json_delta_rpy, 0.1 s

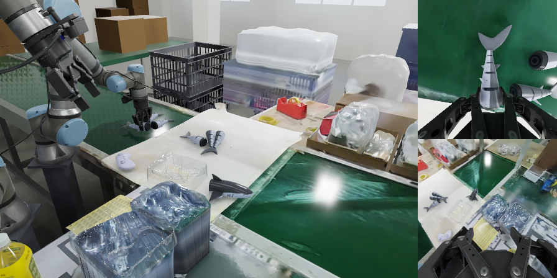R 369 -260 438, 48 1 -88, 2 -100 0, 88. L 356 457 31, 2 2 -100, 47 88 3, 45. Camera 600 -915 681, 6 88 -47, 100 -7 0

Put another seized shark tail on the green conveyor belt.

{"left": {"position": {"x": 0.0, "y": 0.0, "z": -4.3}, "grip": 0.11}}
